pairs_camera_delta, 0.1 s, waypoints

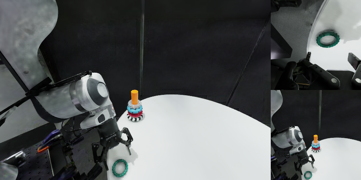R -61 273 382, 32 95 -3, 84 -27 48, 88. Camera 473, -1 -88 -48

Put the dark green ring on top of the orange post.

position x=+1 y=+6 z=+2 rotation rx=-0.4 ry=-0.7 rz=-0.1 grip=-11
